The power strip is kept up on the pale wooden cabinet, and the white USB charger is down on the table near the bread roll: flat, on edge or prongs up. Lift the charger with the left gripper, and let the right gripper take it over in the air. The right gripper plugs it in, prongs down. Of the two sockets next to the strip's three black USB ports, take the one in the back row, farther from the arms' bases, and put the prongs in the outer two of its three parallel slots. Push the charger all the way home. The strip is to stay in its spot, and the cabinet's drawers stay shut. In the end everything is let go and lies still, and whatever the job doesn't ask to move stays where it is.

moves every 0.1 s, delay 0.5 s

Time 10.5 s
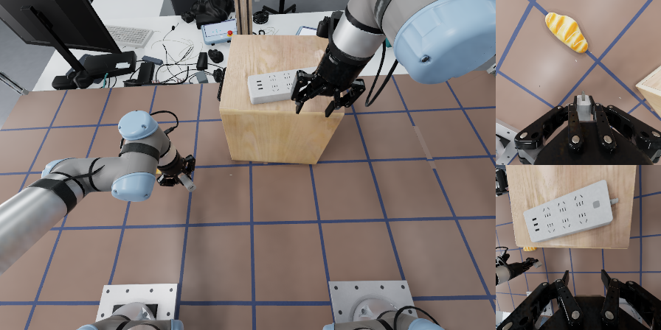C564 R531604334481598501598519493070 L438668320507600495574498567029

R408465485504511526500 L534394513483479475490
R410466485504510526500 L533396514483480475490
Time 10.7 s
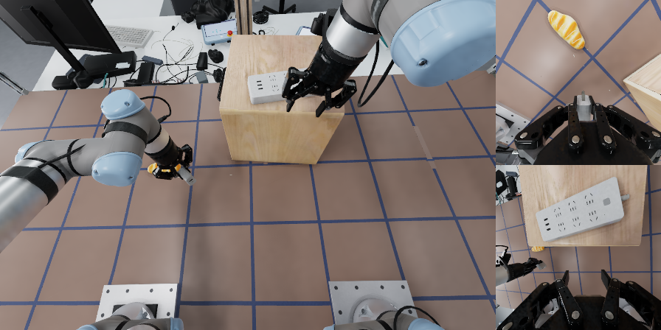C564 R523601333474596504596526490070 L441656321516598490569496573029

R413467486504510525500 L533398514483480475490
R424471487503509522500 L529408513485482478490
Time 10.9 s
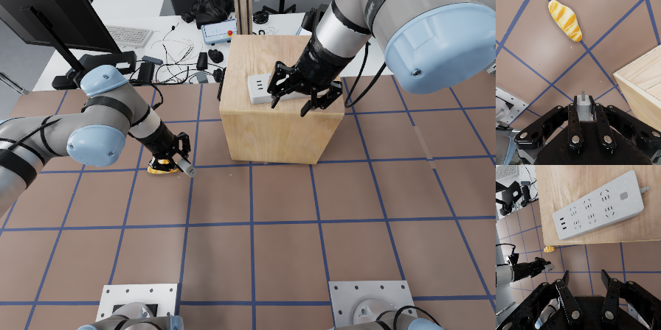C564 R513597332465593507592536487070 L445643323527595485562495578029

R434475488503508519500 L526418512487484480490
R450481490502506515500 L520437510490487485490
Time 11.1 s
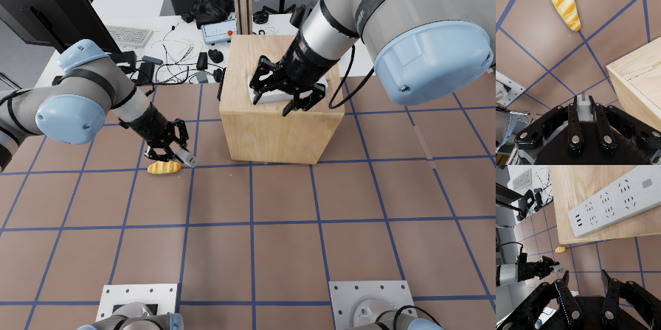C564 R502593330455589510587546483070 L449631324538591481554494584029

R462486492502504511500 L514453508492490489490
R476491495501502507500 L509470505495494493490
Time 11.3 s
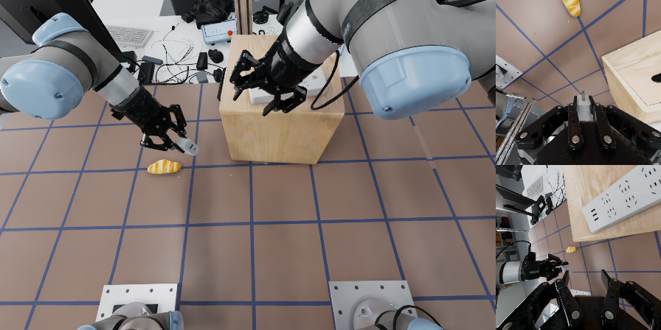C564 R491589329447583514581555480070 L453618326549585479547495588029

R486495497501501504500 L505483504497496496490
R492498498 L502491503498498498490
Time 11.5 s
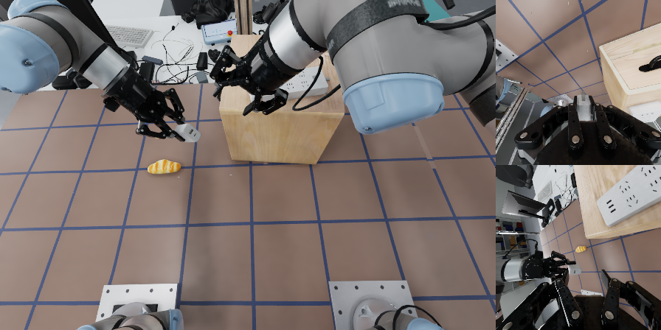C564 R482586328440578518575563478070 L457607327558578478539497592029

R496500499 L501496502
R498501499 L500499502
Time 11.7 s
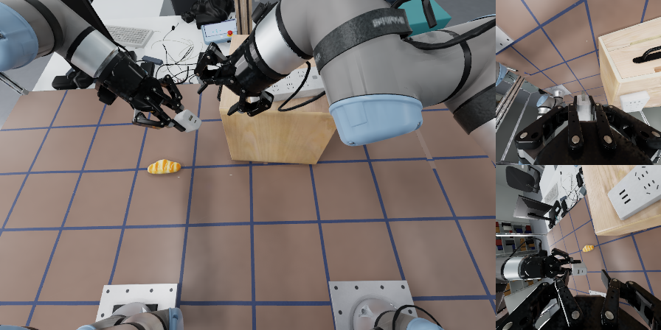C564 R476584326436574520570567477070 L459599328564574478534498594029

hold
hold
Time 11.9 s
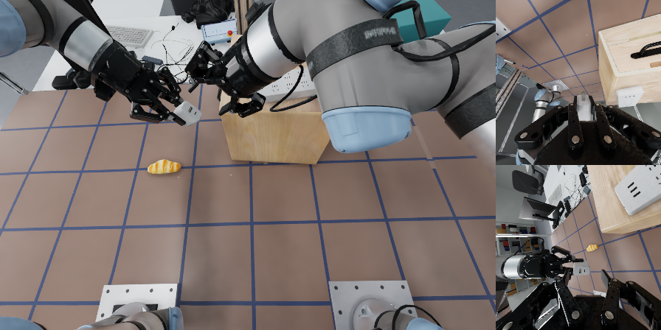C564 R473582326434572521568569477070 L460596328566571478532500595029

hold
hold
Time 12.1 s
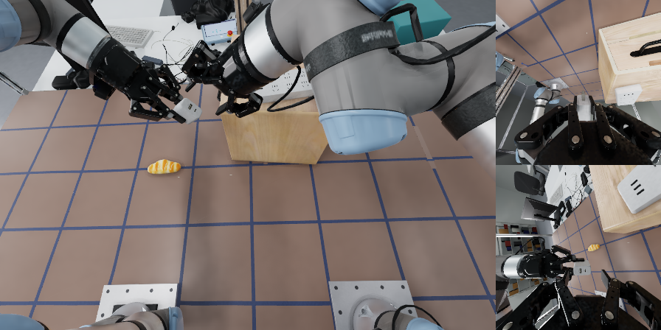C564 R473582326433572521568570477070 L461595328567571478532500595029

hold
hold
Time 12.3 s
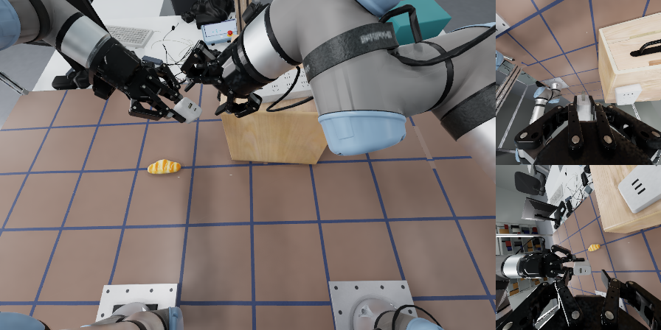C564 R472582326433571521568570477070 L461595329567571478532500595029

hold
R496502500
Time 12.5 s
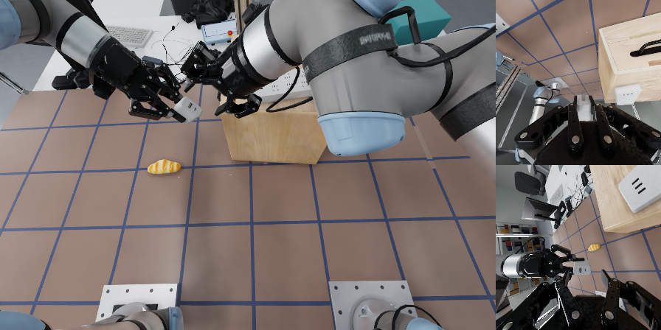C564 R472582325433571521568570477070 L461595329567571478531500595029

R492505501
R485510502499500500500
R479515503
R477518504
R477519504
R479518505
R482517505
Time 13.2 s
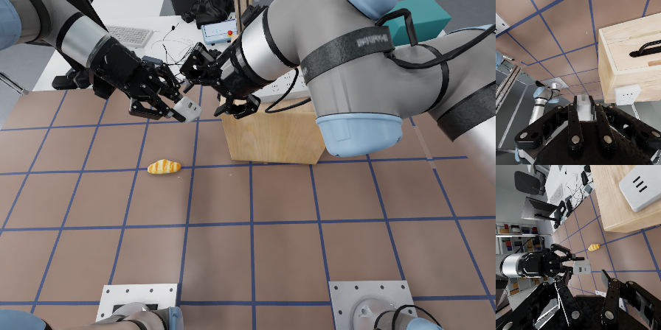C564 R471583326433571521568570477070 L461595329567571478531500595029

R486514504
R490511503
